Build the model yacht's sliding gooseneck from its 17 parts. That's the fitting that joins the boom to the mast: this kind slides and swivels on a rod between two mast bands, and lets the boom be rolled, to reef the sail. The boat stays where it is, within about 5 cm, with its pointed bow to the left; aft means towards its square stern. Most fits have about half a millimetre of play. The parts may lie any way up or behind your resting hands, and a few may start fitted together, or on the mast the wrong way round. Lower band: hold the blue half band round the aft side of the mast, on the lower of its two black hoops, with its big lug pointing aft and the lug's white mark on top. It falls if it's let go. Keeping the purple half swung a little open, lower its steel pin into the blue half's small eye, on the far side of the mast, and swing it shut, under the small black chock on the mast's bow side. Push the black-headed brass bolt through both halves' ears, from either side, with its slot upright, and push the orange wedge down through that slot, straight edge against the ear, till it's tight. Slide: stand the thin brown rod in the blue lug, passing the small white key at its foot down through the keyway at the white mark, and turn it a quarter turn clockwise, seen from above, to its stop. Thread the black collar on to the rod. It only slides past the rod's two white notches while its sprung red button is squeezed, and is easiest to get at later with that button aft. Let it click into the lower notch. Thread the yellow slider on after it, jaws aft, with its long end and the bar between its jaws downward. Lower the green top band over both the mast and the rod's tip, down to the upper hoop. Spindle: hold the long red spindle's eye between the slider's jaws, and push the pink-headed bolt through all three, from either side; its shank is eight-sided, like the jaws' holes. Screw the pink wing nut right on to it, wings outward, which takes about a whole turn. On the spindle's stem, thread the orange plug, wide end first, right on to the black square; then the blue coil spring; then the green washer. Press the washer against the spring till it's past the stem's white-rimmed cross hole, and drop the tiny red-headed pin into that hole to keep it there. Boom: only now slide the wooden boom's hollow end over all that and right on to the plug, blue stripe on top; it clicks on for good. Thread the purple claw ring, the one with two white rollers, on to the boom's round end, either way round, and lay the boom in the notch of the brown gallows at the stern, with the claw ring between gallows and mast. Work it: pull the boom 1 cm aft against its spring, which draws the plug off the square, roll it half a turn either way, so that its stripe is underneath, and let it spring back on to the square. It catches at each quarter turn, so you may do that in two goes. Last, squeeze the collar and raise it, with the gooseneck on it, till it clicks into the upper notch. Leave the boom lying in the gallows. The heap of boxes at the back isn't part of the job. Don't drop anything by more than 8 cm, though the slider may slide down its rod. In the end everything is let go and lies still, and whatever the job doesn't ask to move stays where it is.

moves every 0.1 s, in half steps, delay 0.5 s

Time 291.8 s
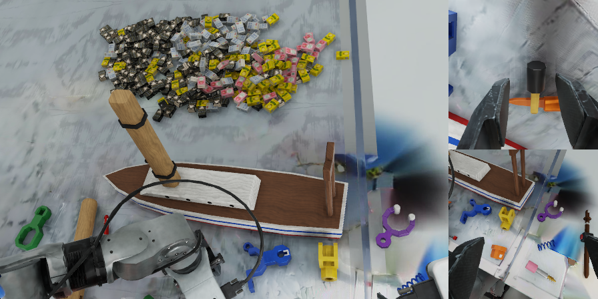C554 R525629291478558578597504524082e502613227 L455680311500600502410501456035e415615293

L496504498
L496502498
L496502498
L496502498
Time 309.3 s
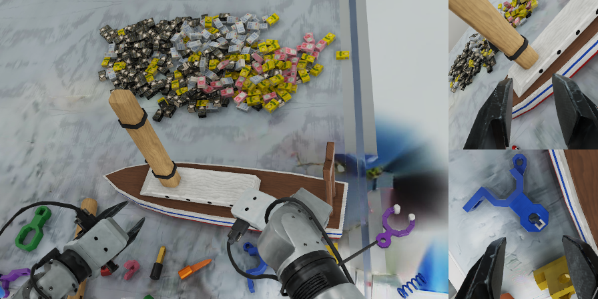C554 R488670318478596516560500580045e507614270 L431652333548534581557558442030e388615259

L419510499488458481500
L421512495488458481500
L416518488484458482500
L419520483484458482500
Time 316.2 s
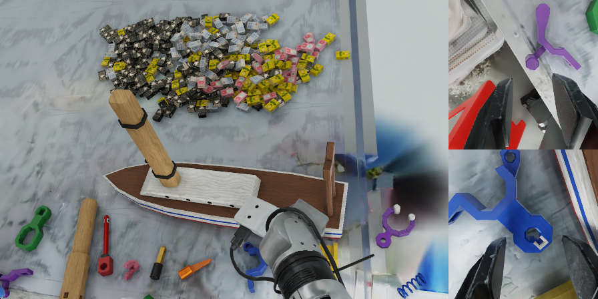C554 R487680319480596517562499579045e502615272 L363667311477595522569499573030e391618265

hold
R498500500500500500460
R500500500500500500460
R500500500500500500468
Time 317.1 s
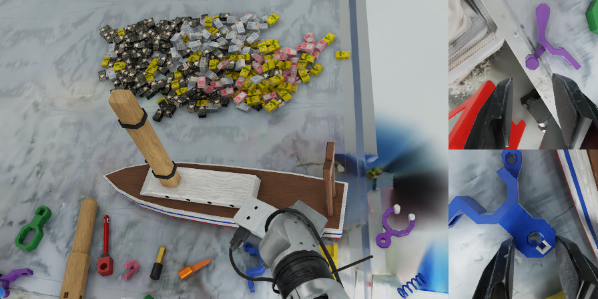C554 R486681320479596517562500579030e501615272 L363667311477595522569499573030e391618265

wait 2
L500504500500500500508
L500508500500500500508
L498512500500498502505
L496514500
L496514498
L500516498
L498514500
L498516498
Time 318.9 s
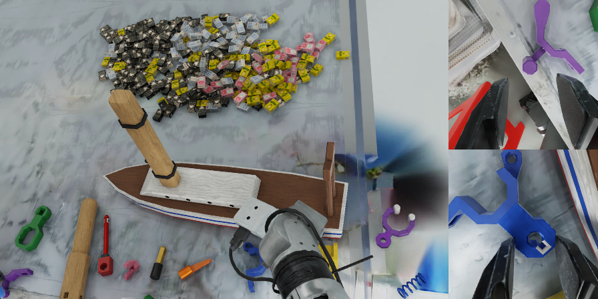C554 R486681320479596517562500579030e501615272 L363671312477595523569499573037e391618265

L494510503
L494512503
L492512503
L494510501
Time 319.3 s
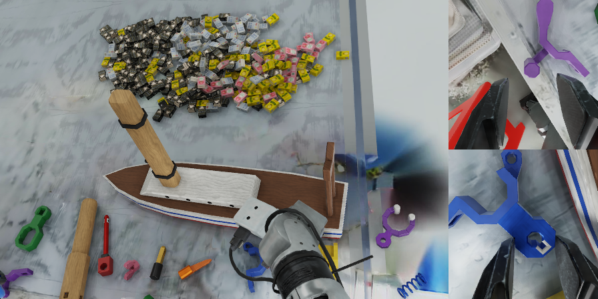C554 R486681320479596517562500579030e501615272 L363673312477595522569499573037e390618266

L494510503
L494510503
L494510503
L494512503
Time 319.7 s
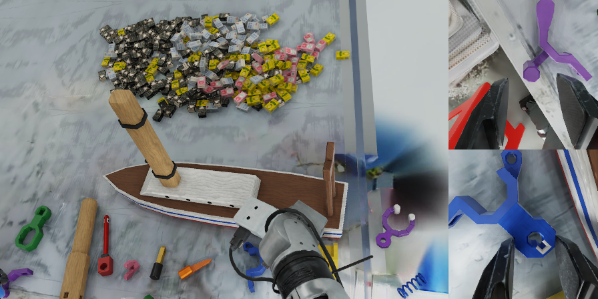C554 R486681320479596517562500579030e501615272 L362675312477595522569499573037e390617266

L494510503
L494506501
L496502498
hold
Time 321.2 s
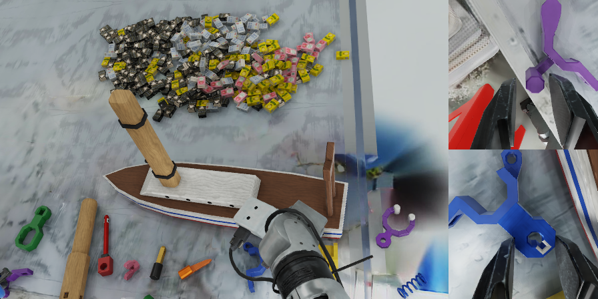C554 R486681320479596517562500579030e501615272 L361678313477595522568500573019e390617268

hold
hold
hold
hold
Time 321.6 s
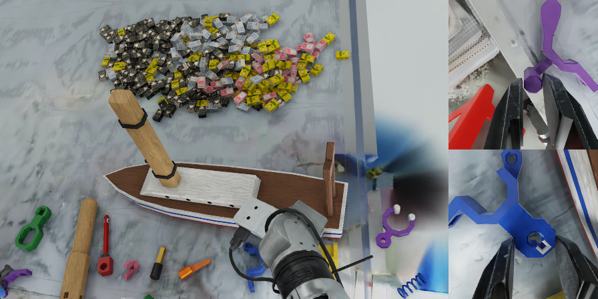C554 R486681320479596517562500579030e501615272 L361678313477595522568500573014e390617268

R500478498502502502490 L504480500
R500458496504504502490 L504458500500504498490
R490456487511516509490 L507450505500520498490
R482466480518528512490 L509454509502534498490
R479478476513540511490 L509464511500544500490
R482482482507544505490 L518472514500546500490
R486504480491542495490 L518478514500548500490
R485524474481538490490 L516482512500546500490
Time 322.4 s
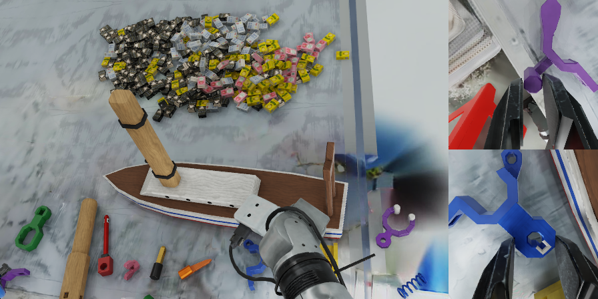C554 R487677319479596519564499577030e502616270 L361674313477595522570500572014e389616267

R497524478482524488490 L511486511500546500490
R502516486489512493490 L512490513500546500490
R505506493 L509496511500546502490
R502502498 L509498511500546502490
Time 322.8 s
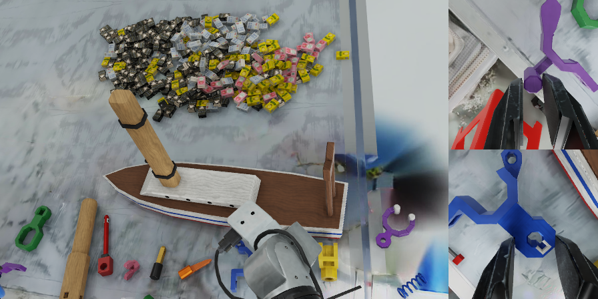C554 R482674315478594528578500562030e499619262 L363668314483595527585500553014e384613266

L509504511500544502490
L507506511500544502490
L503512510500544502490
L501514512500544504490
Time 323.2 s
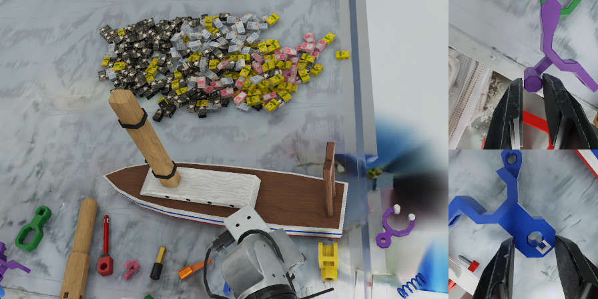C554 R481677312486596523586501551030e494620263 L365666316492595530596500527014e380607265

L499518512500542504490
L497518508500538504490
L493514505498528504490
L491512505500522504490
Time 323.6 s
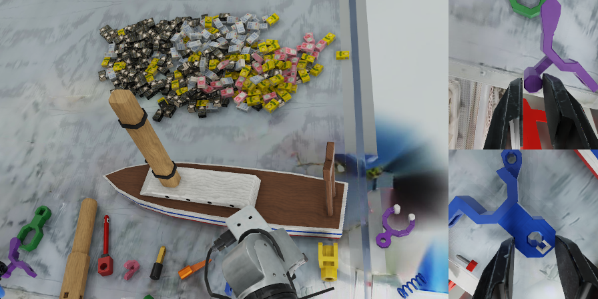C554 R481677312486596522586501550030e494620263 L368667318501595531600499500014e377603267

L489508505500516504490
L488508503500514504490
L492508503500512502490
L492508503500510502490
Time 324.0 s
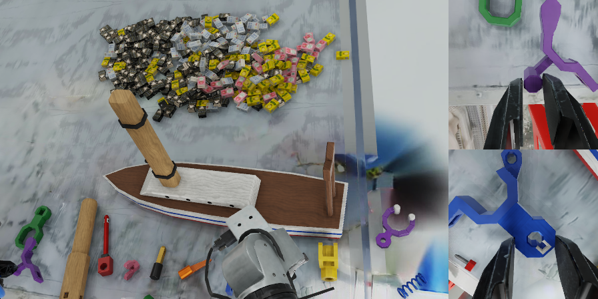C554 R482677312487597523586500550030e494620263 L370671320509595530597499475014e377602269

L493508505500510502490
L490506503500508502490
L490502503
L488498501
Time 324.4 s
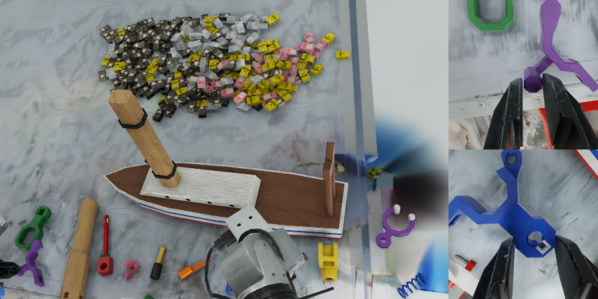C554 R481677312487597523586500550030e494620263 L370673320511595529593500464014e378602271

L490496501
L490496501
L490496503
L490496503
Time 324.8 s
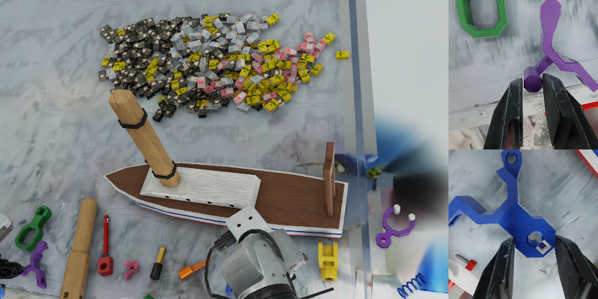C554 R481677312487597522586500550030e494620263 L371674321513595528590500457014e378603273

L490496503
L490496503
L490496503
L490496503
L490496503
L492496503
L494496503
L494496503
L496496502
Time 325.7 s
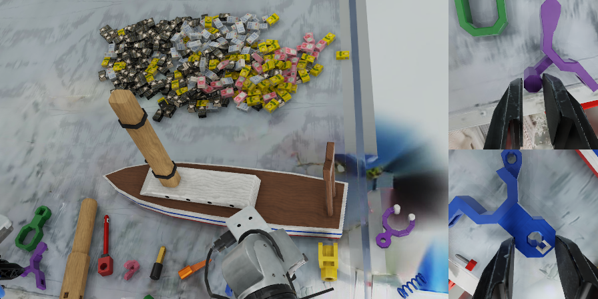C554 R481677312487597522586500550030e494620263 L370674321513595528590500457014e378603273

L496496502
L496496502
L496498502
L496498502
L494498503
L494498501
L496498500
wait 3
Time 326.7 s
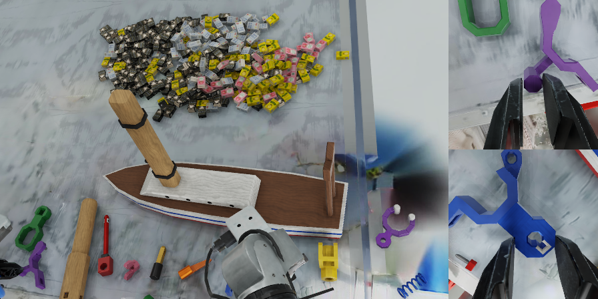C554 R481677312487597522586500550030e494620263 L370674321513595528590500457014e378603273

R500506500
R500508500
R498512500498502500490
R500514500
R500512500496502500490
R500508504
R499508506
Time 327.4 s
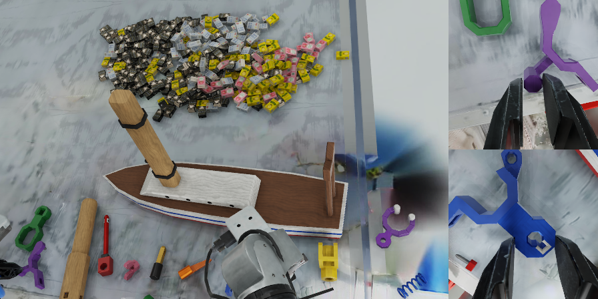C554 R481678312487597522586500551030e494620263 L370674321513595528590501457014e378603273

R498510504
R496508504
R498508504
R500500500
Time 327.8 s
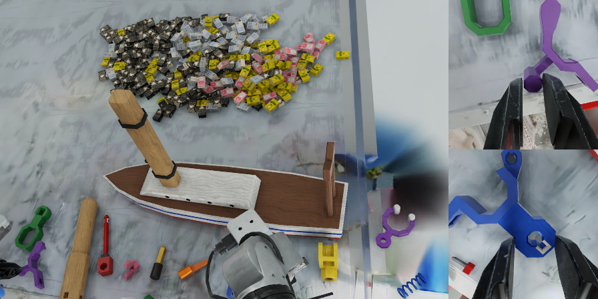C554 R482680311488597521587500550030e493620263 L370674321513595528590501457014e378603273

R500500500
hold
hold
R500500500500500500516
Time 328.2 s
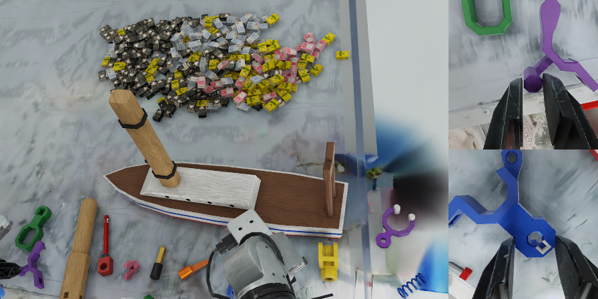C554 R481681312488597521587500550030e492620264 L370674321513595528590501457014e378603273

R500500500500500500516
R500500500500500500514
hold
hold
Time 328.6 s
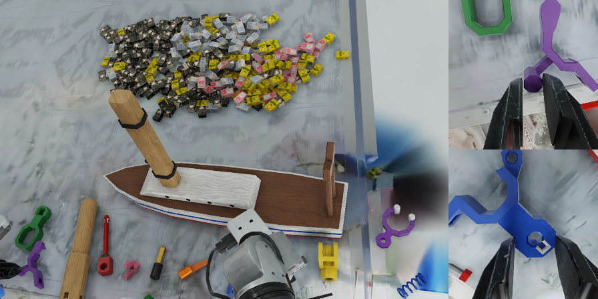C554 R481681312488597521587500550030e492620264 L370674321513595528590501457014e378603273

hold
hold
hold
hold
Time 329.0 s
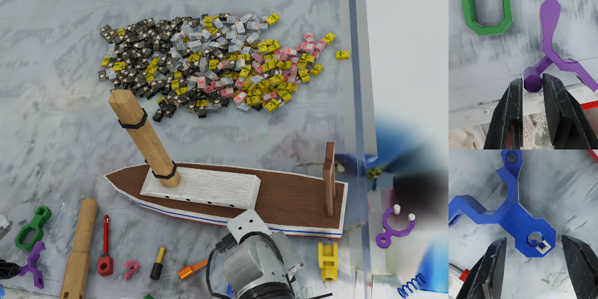C554 R481681312488597521587500550044e492620264 L370674321513595528590501457014e378603273

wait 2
R502500502513500507500
R504498504528500515500
R499494510539498522500
R500490518543498523500
R496490521543498523500
R496492519543500523500
R500496514541500523500
R501498508541500525500
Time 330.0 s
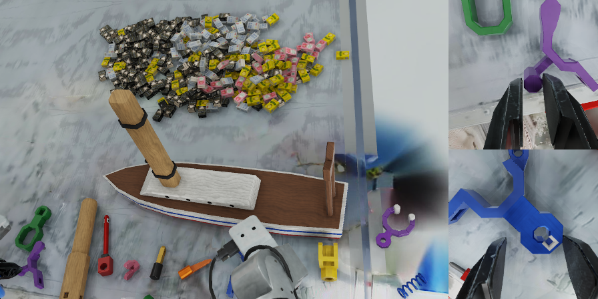C554 R481682311482594528587501550044e493621259 L370674321513595528590501457014e378603273

R502498504528500517500
R500498502513502509500
hold
R504504496
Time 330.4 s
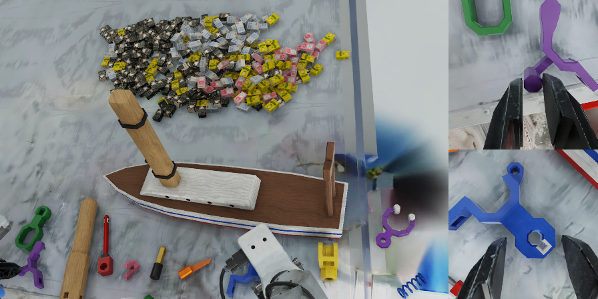C554 R481681313470582550586500551044e495621250 L370674321513595528590501457014e378603273

R504504496
R504504496
R502504496
R502502496
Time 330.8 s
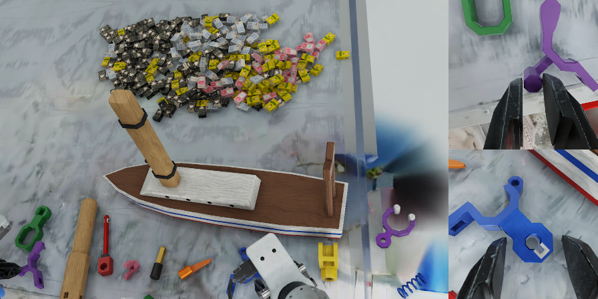C554 R480680314463571561586500552044e496621248 L370674321513595528590501457014e378603273

R502502496
R502502496
R502502496
R502502496
R502502496
R500502496
R502502496
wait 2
R500502498500500502460
R500502498500500502460
R500502498500500500467
R500502498500500500467
R500502498500500500468
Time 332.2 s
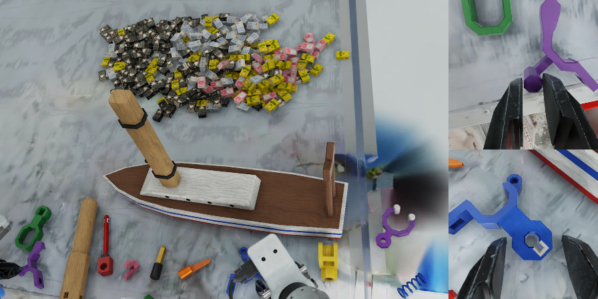C554 R481681314464571561586500551044e496621248 L370674321513595528590501457014e378603273

hold
hold
hold
hold
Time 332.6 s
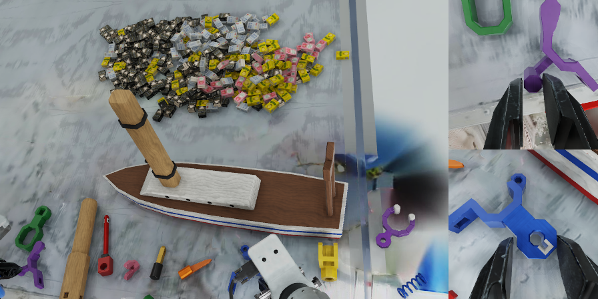C554 R481680314463570561586501551033e496621248 L370674321513595528590501457014e378603273

L500504502
L502508502
L502512502
L504514500500500498490
L502512500
L502512500
L504512500
L504512498
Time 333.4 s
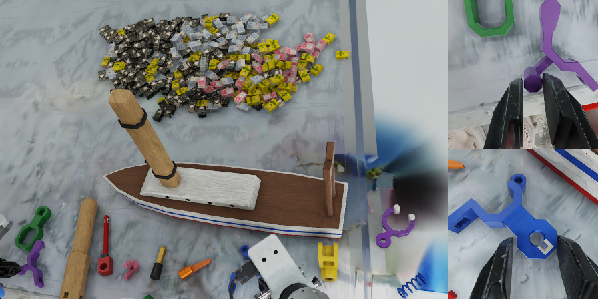C554 R481680314463570562586500551033e496621248 L369674321512595529591501458014e379603273

L502512498
L502514500
L504514500
L504510498
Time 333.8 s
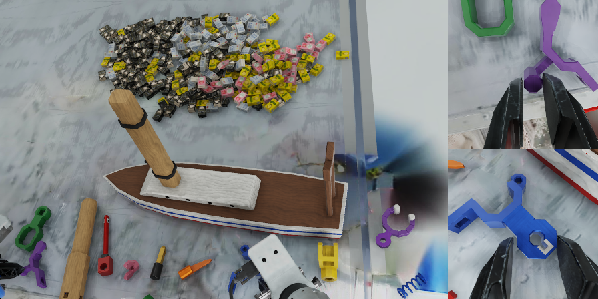C554 R481680314463570562586500551033e496621248 L370676322513595529591500458014e380604274

L504506498
L504506498
L504506498
L504506496
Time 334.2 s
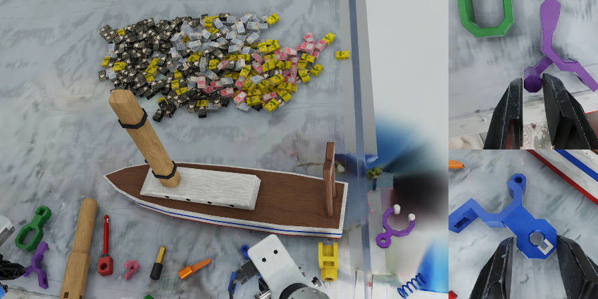C554 R481680314463570562586500551033e496621248 L370677322513595529591500458014e380605275

L504506498
L504506498
L504506496
L504506496
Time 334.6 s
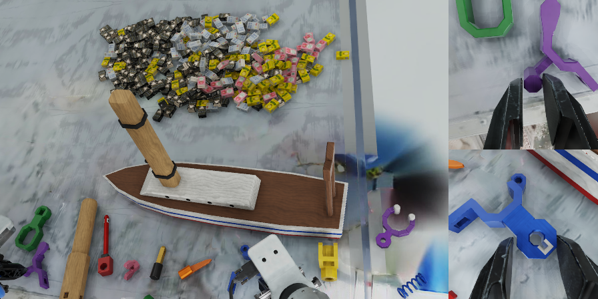C554 R481680314463570562586500551033e496621248 L370678322513595529591500458014e381606275

L504506498
L504506498
L504506496
L504506498
L504506498
L504506496
L504506496
L504506498
L504506496
L504506496
L504506498
L504506496
L504506496
L504506498
L504506498
L504506496
L504506496498500500515
L504506498498500500515
L504506498498500500513
L504506496
L504506496
L504506496
L504506496
L504506496
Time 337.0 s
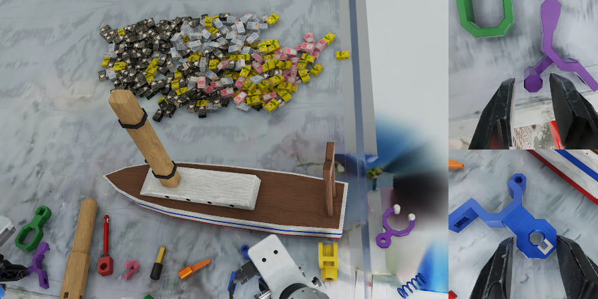C554 R481681314464570562586500551033e496621248 L370678322513595529591500458026e381606275

L504506496
L504506496
L504506496
L504504496
L504504496
L502504498
L504504498
L504504498
L502502498
L504502500
L504502500
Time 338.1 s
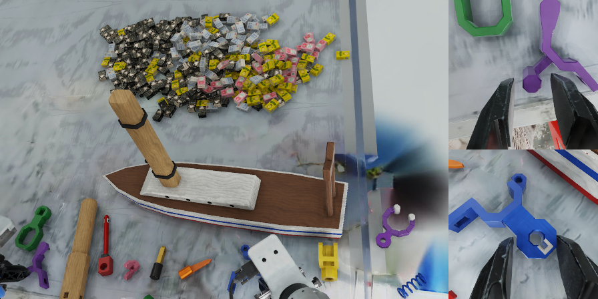C554 R481681314464570562586500551033e496621248 L370678322513595529591500459027e381606275

L504502500
hold
L504502500
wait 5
R500500500500500500514
R500500500500500500506
hold
R499492508
R499492508
R499492508
R499492508
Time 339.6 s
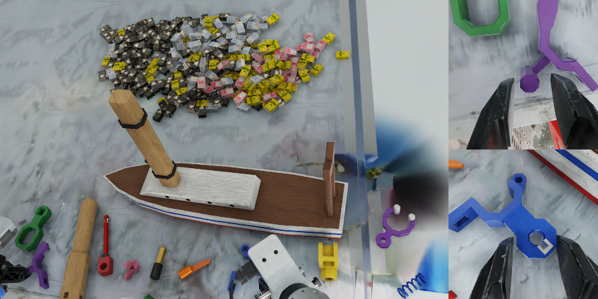C554 R481681314464571561586501550036e496621248 L370679321513595528591500458027e381606275

R500492504
R504492500
R504492500
R502494504
R499492506
R501494506
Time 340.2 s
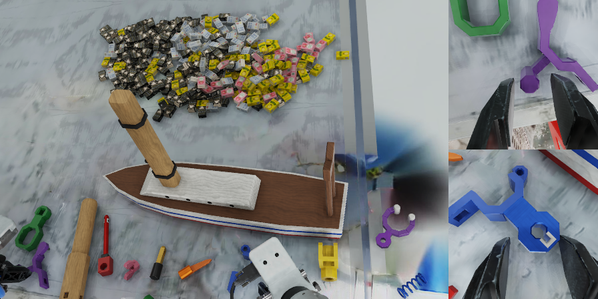C554 R481682313464571560586501550038e496621247 L370679321513595528591500458027e381606275

R501494506
R500496504
R501496506
R501496506
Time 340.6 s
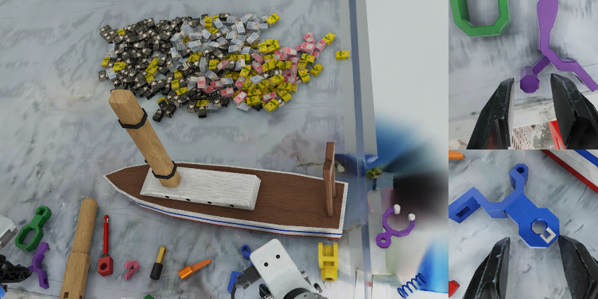C554 R481681312464571560586501550038e496621247 L370679321513595528591500458027e381606275

R501496506
R501496506
R501496506
R500496504
R500498504
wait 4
